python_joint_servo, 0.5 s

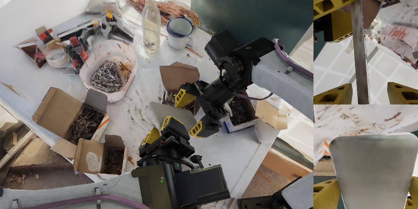R joints 24 94 72 -65 -48 103, 224 -75 175, -27 69 -67, -96 -26 11, 75. L joints -84 96 78 -56 -64 62, 184 -11 237, 91 -2 -42, -28 71 -65, 37. Camera -27 22 807, 42 -4 -90, -10 -100 0
right.servo_j([0.415, 1.649, 1.265, -1.134, -0.834, 1.798])
right.gripper.move(0.075)
left.servo_j([-1.470, 1.670, 1.363, -0.984, -1.124, 1.080])
left.gripper.move(0.037)

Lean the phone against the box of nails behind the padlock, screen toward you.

right.servo_j([0.415, 1.649, 1.265, -1.134, -0.833, 1.796])
right.gripper.move(0.034)
left.servo_j([-1.459, 1.642, 1.348, -0.920, -1.101, 1.139])
left.gripper.move(0.036)
